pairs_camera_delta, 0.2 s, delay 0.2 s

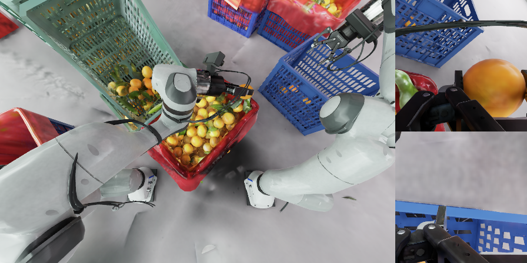R 565 -358 622, -38 37 85, -65 -76 3, 76. L 190 -160 498, 96 3 29, 24 47 -85, 56. Camera 915, -2 -29 -96

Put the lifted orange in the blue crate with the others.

R: position x=-49 y=+30 z=-25 rotation rx=+0.7 ry=-7.4 rz=+2.6 grip=+11 | L: position x=+0 y=+0 z=+0 rotation rx=-0.1 ry=+0.0 rz=+0.0 grip=-39
